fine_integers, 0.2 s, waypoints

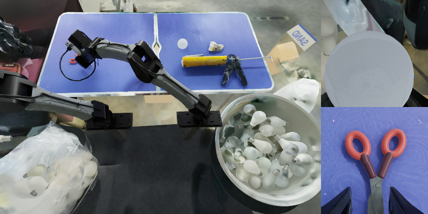R 343 380 238, 35 58 -74, 86 -52 0, 40. L -81 659 274, -3 15 -99, 99 16 0, 54. Camera -256 1 938, 41 -4 -91, -4 -100 2
34324,37955,23842,-22925,-12930,-8932,4036,-8090,65943,27398,-19545,-23046,-1486,5441

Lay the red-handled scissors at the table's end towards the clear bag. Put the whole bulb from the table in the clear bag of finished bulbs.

33725,34655,28413,-24520,-10533,-9515,4494,-12463,65802,24346,-20175,-22958,-1091,4908
